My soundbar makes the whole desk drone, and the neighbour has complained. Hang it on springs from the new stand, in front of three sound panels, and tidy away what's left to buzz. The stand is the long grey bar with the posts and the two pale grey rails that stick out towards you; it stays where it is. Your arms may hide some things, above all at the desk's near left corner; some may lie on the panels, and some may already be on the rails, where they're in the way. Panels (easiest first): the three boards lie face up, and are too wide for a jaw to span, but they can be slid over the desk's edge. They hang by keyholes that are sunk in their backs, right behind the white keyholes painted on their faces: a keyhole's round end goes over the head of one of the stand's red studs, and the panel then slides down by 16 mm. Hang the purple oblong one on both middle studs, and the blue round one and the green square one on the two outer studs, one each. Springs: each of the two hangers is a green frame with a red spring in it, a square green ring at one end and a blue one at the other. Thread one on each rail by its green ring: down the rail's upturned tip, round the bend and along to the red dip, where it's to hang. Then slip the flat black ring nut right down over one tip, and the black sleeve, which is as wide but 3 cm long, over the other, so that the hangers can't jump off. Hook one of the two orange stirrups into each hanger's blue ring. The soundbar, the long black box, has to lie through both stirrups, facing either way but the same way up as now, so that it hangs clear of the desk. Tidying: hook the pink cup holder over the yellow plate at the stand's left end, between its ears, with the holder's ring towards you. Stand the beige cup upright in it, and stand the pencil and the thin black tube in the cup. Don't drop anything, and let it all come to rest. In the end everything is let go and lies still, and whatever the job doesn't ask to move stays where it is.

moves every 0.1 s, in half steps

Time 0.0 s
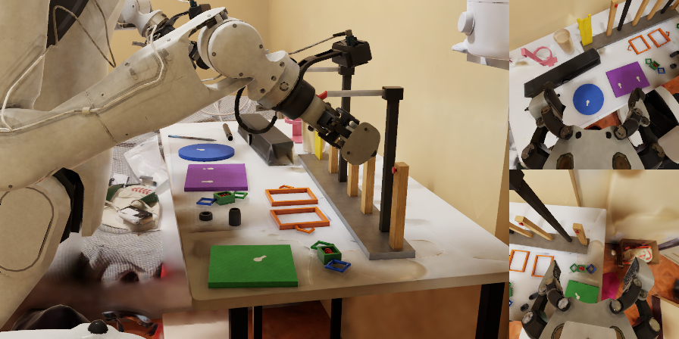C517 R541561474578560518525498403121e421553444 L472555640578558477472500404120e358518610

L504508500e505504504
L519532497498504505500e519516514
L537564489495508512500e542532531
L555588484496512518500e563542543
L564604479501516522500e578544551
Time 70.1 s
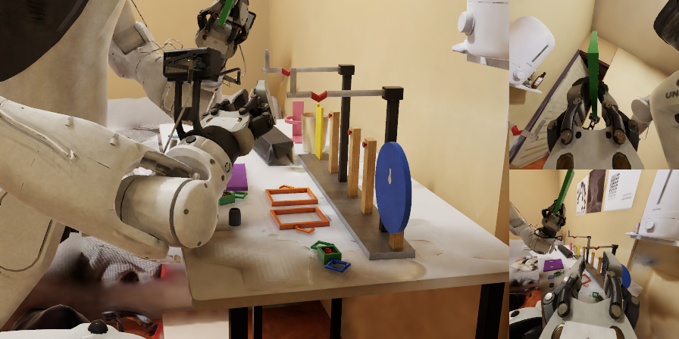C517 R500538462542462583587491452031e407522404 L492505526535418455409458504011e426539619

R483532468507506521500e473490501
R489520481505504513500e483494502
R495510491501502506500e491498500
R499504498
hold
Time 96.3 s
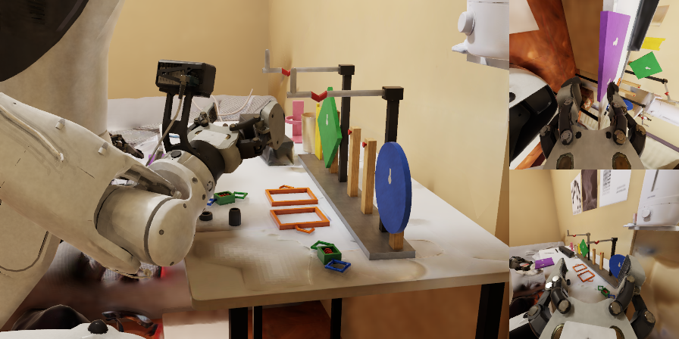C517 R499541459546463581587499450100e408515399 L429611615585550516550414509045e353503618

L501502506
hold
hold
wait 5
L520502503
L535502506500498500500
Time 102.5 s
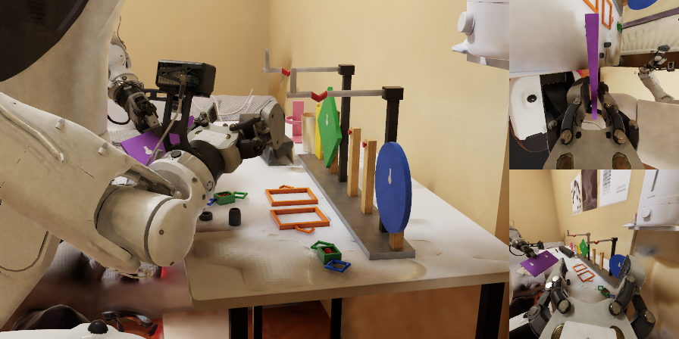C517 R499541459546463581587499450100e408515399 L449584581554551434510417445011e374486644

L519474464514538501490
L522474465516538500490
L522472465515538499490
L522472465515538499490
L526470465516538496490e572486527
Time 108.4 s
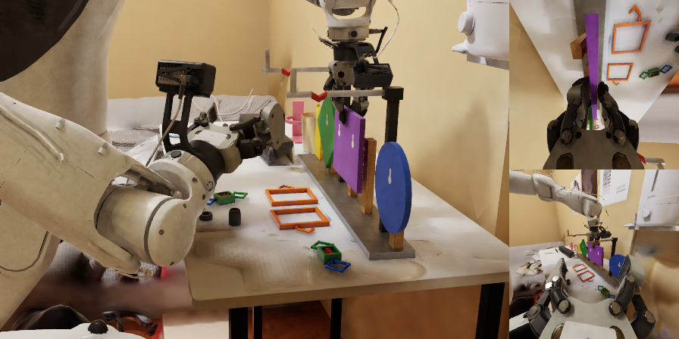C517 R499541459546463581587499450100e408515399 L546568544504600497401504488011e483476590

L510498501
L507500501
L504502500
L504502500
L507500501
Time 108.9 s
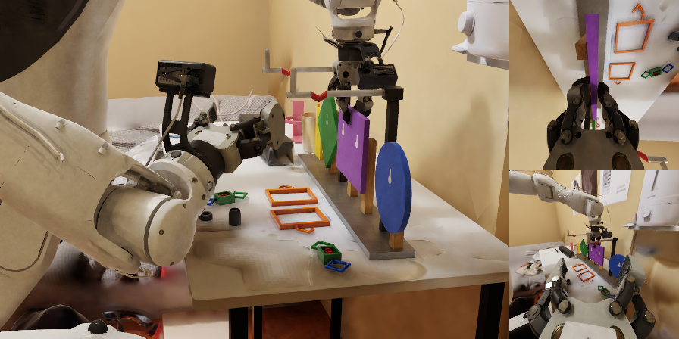C517 R499541459546463581587499450100e408515399 L547568544504600498401504488011e483477587

L508500502
L508500502
L508500502
L507500501
hold
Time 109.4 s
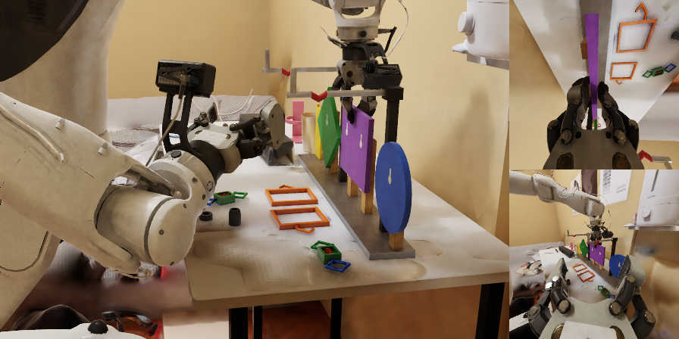C517 R499541459546463581587499450100e408515399 L549568545504600498401504488011e484478585

hold
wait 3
L500502500
L500506500
L500508500
L500510500
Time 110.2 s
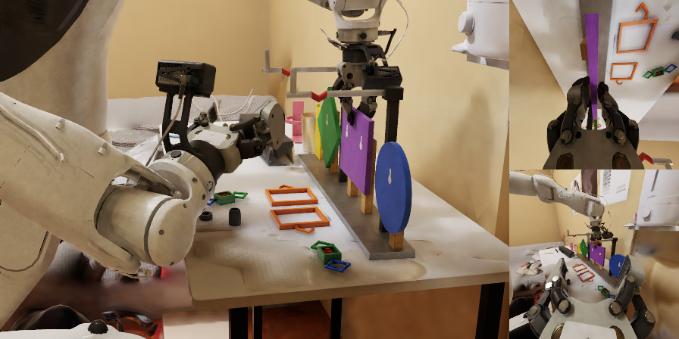C517 R499541459546463581587499450100e408515399 L549568545504600498401504488011e484479585

L500510500
L500512500
L500508500
hold
hold
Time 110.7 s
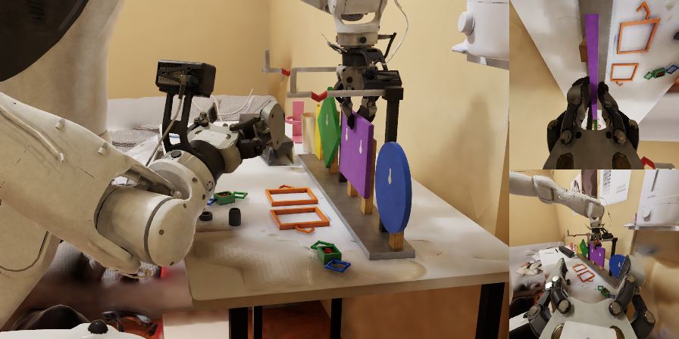C517 R499541459546463581587499450100e408515399 L549570545504600498401504488011e484480584

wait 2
L500504500
L500508500
L500510500
L500508500
hold
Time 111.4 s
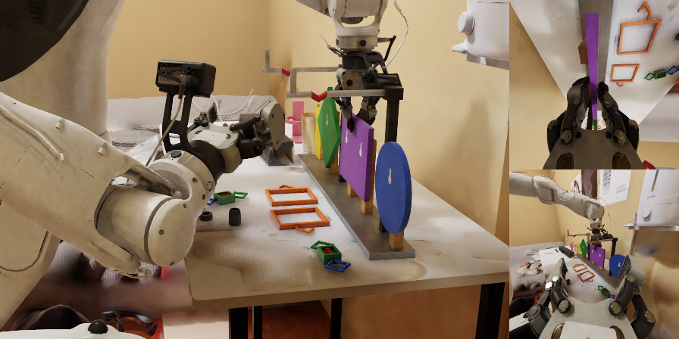C517 R499541459546463581587499450100e408514399 L549572545504600498401504488011e484481584

hold
hold
hold
R497504520487492505460 L500502500500500500516
R493510538475484512460 L500500500500500500516
R490508549471478514468 L498500501500500500513
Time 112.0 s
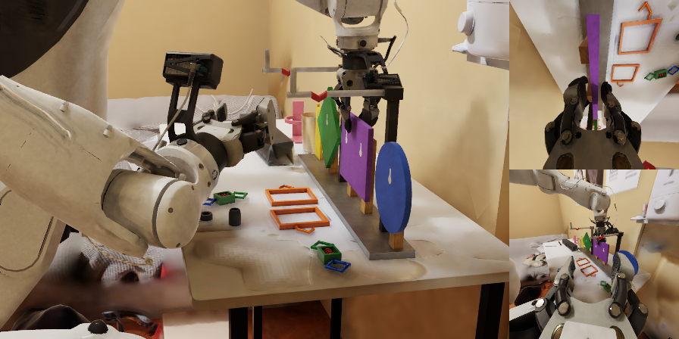C517 R498543463544473586589499454069e410511397 L549572545504600498401504488023e484481584

R487510551471478514487
R486512553470478512500e539444476 L498472501
R483516557470478512500e543446479 L499446503
R482518555473478508500 L501428511494498497500
R482518551476480506500 L502426520490498494500
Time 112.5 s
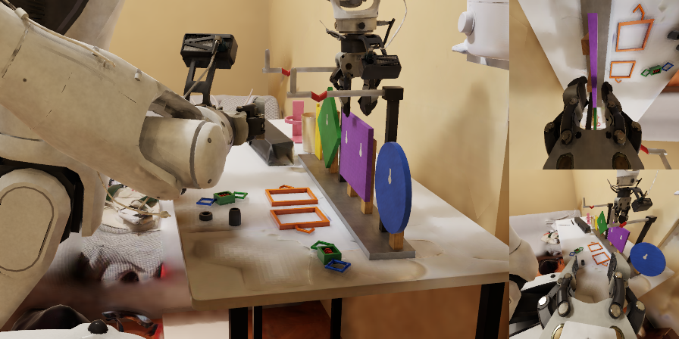C517 R495548477526504596596499474057e419499392 L549562546505600496401505487025e483474589

R488514541481486503500 L504438523491498496500
R487512539482486501500 L503442526487498493500
R486516542480486502500 L501442536482496492500
R487516546479484500500 L505436547482494492500
R490510531488490500500e545472498 L502458529488496495500e482490554
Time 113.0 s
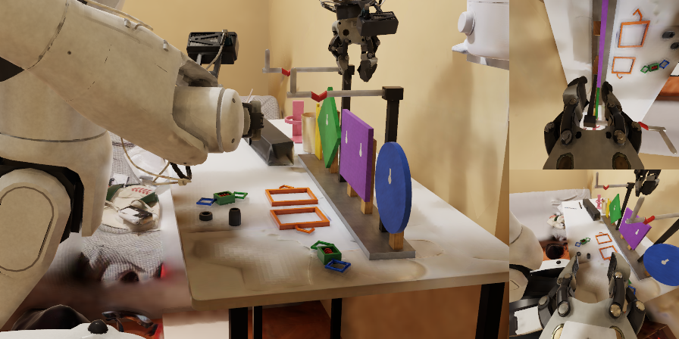C517 R492552487515521597599496485057e429493391 L550548555511598485402509482025e478466606

R490512531488490500500 L499460530487496493540e477496558
R485524540484486500500 L494456540482496492540
R481524549480482497500 L499448556481494490540
R484518534486488499500 L498464533487496493540
R484518536487490498500 L491470537487496493532
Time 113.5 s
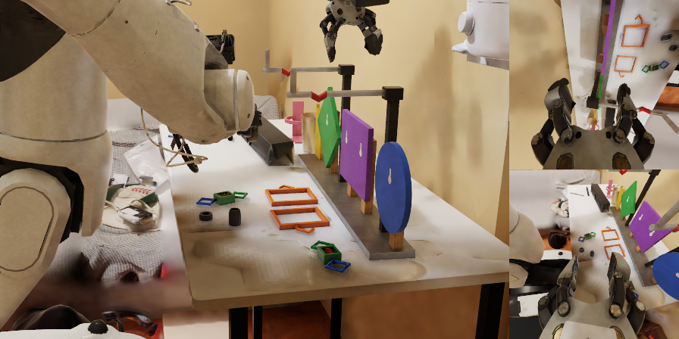C517 R490557496507533594600493496057e444485393 L550539564519594473403512477089e471464621

R486526544483488498500 L485466547484494491517
R479530553480482497500e591462537 L487460567481490490500
R484520534487488498500 L490472540487496493500
R484522536489488497500 L484482541487496493500
R485530547485488494500 L474486548484494491500
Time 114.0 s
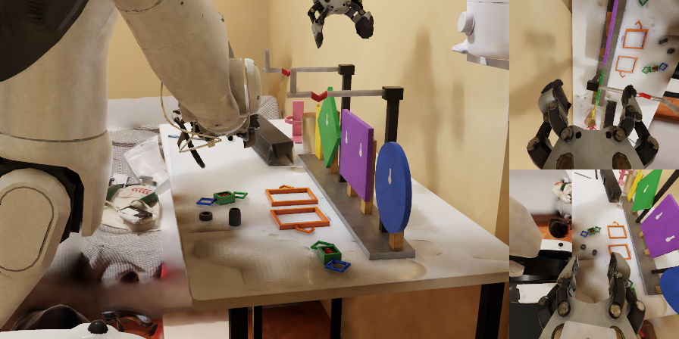C517 R488563506499546589599489507057e460479401 L546533577527588462406516470099e459465635

R479532557483482494500 L470486569483490489500
R482520537489488497500 L477490542487494493500
R485522540488488495500 L473498538488494495500
R486532549483488494500 L463504545486492492500
R483536560482484492500 L457508563484490493500
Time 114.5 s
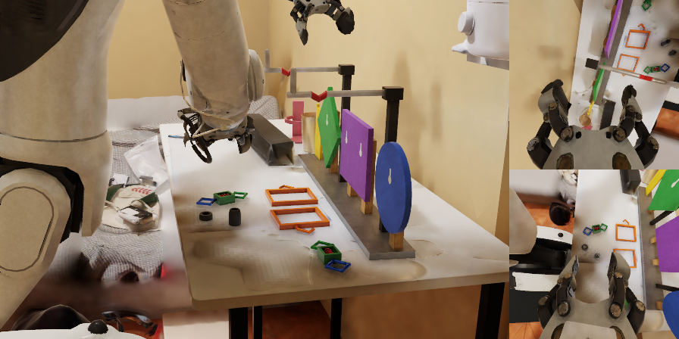C517 R484571518492558581597486519057e475477413 L539532590537581454410519461099e443469647

R485524540488488495500 L471506539489494497500
R490526540488488495500 L469510535488494495500
R494534551485488494500 L458514539486492492500
R489538563483486494500 L448520556484490493500
R491526542488490495500 L464514534489494497500
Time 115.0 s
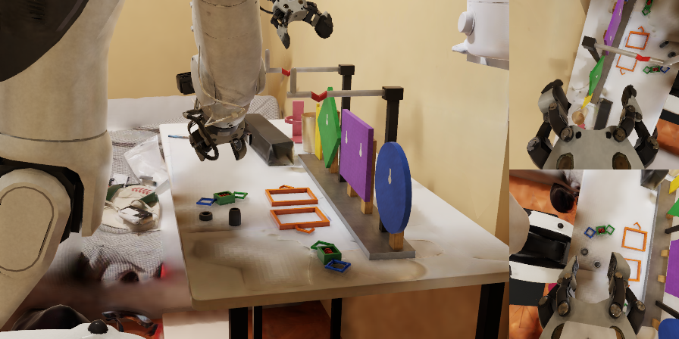C517 R482579529487568572594484532057e487479429 L531535601545573448414520453099e426474653

R494526542488490495500 L463516532487494498500
R498536551482490496500 L453518535484494495500
R495538566482486496500 L443526550482490496500
R496524546489490497500 L460518531487494498500
R501524543486492499500 L458516528486494496500
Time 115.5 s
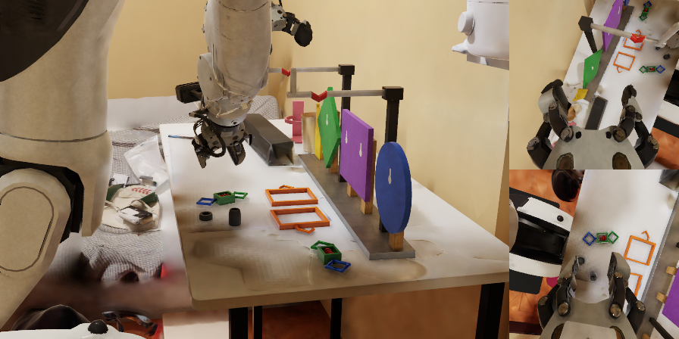C517 R481586541484578560590487542057e494482446 L521539610551563442418518446099e412477655

R506532549479492503500 L448516531481492494500
R508532564478490501500 L437526544479490495500
R507520542488494500500 L460518527486494496500
R508516539488496502500 L457514526485494497500
R511524540480496504500 L448510531477492495500
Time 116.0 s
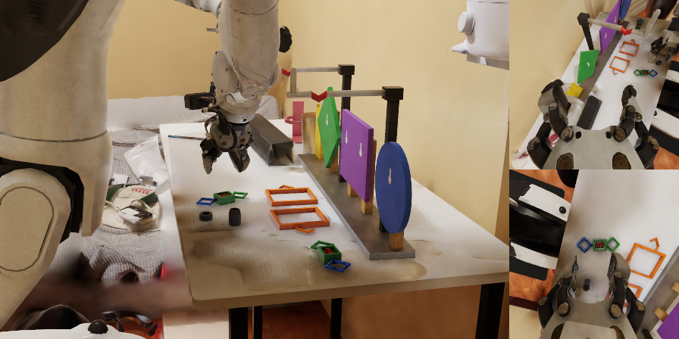C517 R483593551478587545588497548057e496484463 L510542617558550436422513439099e400478654

R511520549483494502500 L443518538477490496500
R506512528492498502500 L447514532477492496500e471486493
R503504510 L451508527477494495500e481484494
L454512528480494497500
L468510520487494498500
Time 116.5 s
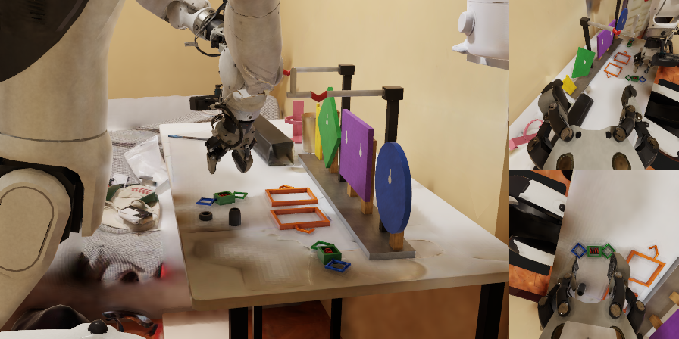C517 R484595556477589540587500550057e495486472 L498544624564534431426505433099e394477653

L474506514490496499500
L477502513490496499500
L479504512490496499500
L482504510492498498500
L484504509493498499500
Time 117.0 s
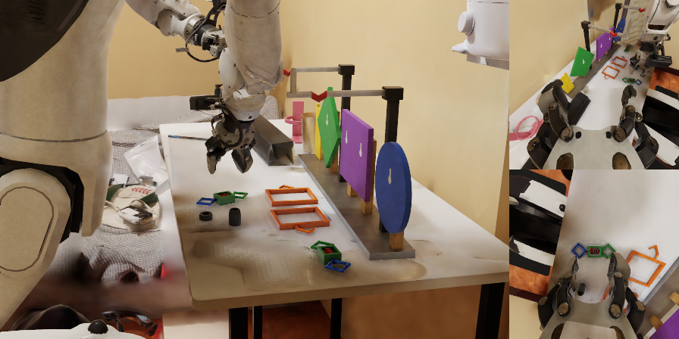C517 R484595556477589540587500550057e495486472 L493544626567527430427501431099e392476652

L488502507
L489502506496498500500
L489500506
L489502506496498500500
L491500505495498498500e508492502
